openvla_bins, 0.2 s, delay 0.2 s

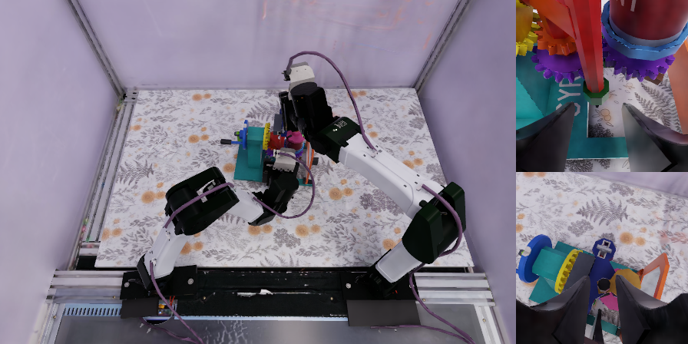R 88 -163 884, -22 -54 81, 96 -25 10, 27. L 71 -20 1062, 10 -74 67, 99 11 -3, 45. Camera 965, -1 -51 -86

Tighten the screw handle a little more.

129 128 128 128 128 128 84 128 128 128 128 128 128 136
